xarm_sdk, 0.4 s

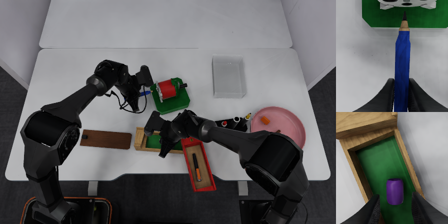R 255 3 60, 11 24 -97, 91 -41 0, 34. L 412 122 95, 17 -13 -98, -94 -32 -12, 13. Camera -4 -4 876, 41 0 -91, 0 -100 0
right.set_servo_cartesian([254.8, 3.1, 59.6, -180.0, -15.1, 65.6])
right.set_gripper_position(288)
left.set_servo_cartesian([412.1, 121.9, 95.2, -172.9, -10.2, -72.6])
left.set_gripper_position(109)

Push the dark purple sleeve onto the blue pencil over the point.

right.set_servo_cartesian([256.6, 1.5, 39.7, -179.8, -15.5, 65.1])
right.set_gripper_position(285)
left.set_servo_cartesian([411.9, 121.9, 94.9, -172.9, -10.2, -72.5])
left.set_gripper_position(0)
